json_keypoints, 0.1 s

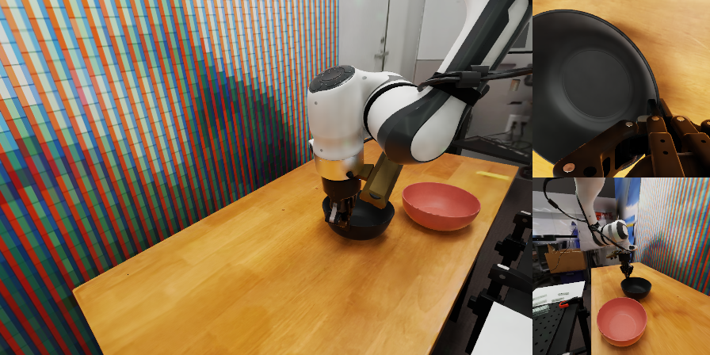R 486 231 60, 6 -25 -97, -26 93 -26, 5. Camera 177 685 454, 71 -55 -44, -64 -76 -8
{"arm": {"points": [479.0, 261.3, 175.8, 489.4, 219.7, 63.0, 483.0, 242.7, 56.6]}}

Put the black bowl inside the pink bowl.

{"arm": {"points": [477.5, 261.7, 215.3, 488.1, 223.3, 101.7, 482.9, 241.9, 96.7]}}
